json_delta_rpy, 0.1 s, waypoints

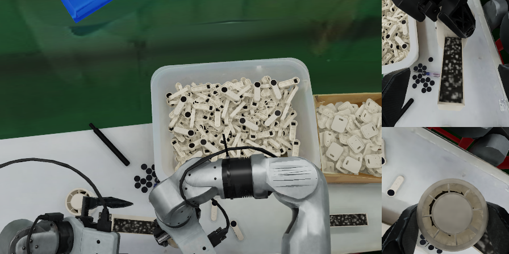R 145 12 130, -28 0 -96, -45 89 13, 57. L 157 104 180, 2 -72 -69, -96 19 -23, 82. Camera 149 -11 867, 26 -2 -97, -10 -100 0

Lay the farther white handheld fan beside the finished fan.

{"right": {"position": {"x": 0.0, "y": 0.5, "z": 0.5}, "rotation": {"roll": 0.2, "pitch": 0.4, "yaw": -0.4}, "grip": 0.52}, "left": {"position": {"x": 0.2, "y": 0.1, "z": 0.3}, "rotation": {"roll": -0.2, "pitch": 0.2, "yaw": 0.4}, "grip": 0.97}}
